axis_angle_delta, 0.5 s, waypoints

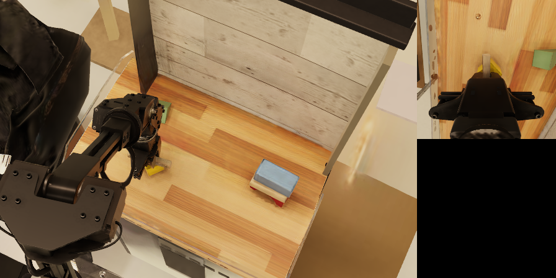R 260 55 53, -2 0 -100, 99 14 -2, 9. Camera 9 -160 886, 35 16 -92, 42 -91 0

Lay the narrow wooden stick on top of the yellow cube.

position: 0.5 0.1 -0.3; rotation: 0.18 -0.96 -0.22 1.4; gripper: 0.0
